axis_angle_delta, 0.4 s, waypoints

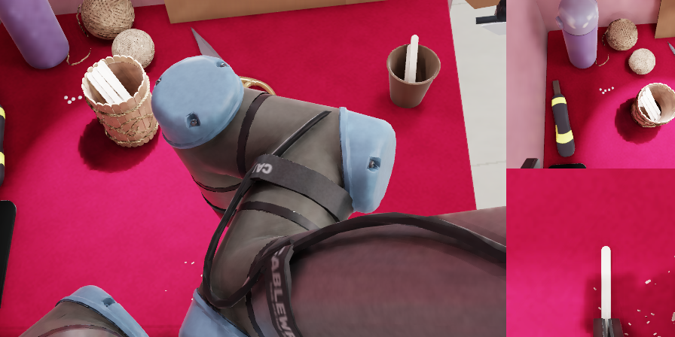R 294 39 15, 0 -18 -98, -100 2 0, 4. L 370 364 409, 45 -1 -89, 3 -100 3, 87. Camera -1 -2 700, 50 9 -86, 5 -100 -8

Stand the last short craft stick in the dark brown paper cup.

right position: 0.0 0.5 5.9; rotation: 0.97 0.22 -0.07 0.4; gripper: 0.0
left gripper: 8.8
